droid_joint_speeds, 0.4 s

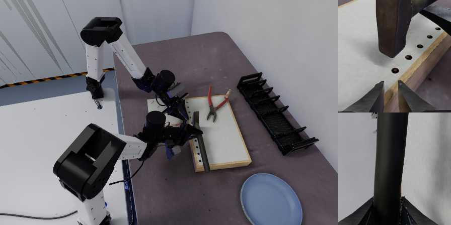R joints 46 106 42 48 50 106, 392 -85 114, 97 -9 -20, -19 9 -98, 21. L joints -28 108 44 39 29 13, 373 15 72, 48 -79 -37, -85 -52 0, 12. Camera 209 -374 719, 13 55 -82, 97 -23 0

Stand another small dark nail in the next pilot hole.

[0.04, -0.02, 0.08, -0.11, 0.03, 0.02, 1.00, 0.00, -0.22, -0.03, -0.36, -0.15, -0.16, 0.86]
